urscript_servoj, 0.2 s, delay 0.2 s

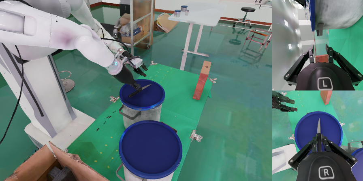R joints 124 -84 -120 68 -52 -35 57, 462 152 294, 15 57 -81, 97 -24 1, 17. L joints -4 51 -7 -32 15 78 139, 367 392 233, 94 -29 -18, -17 6 -98, 50. Camera 817 -427 841, -42 65 -64, 84 54 0
servoj([2.1559, -1.4676, -2.0909, 1.1847, -0.9000, -0.6110, 0.9952]) # right
rq_move(210) # right
servoj([-0.0720, 0.8867, -0.1269, -0.5655, 0.2569, 1.3527, 2.4316]) # left
rq_move(123) # left

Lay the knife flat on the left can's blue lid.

servoj([2.0795, -1.4697, -2.0379, 1.1487, -0.9901, -0.6219, 1.0122]) # right
rq_move(255) # right
rq_move(121) # left
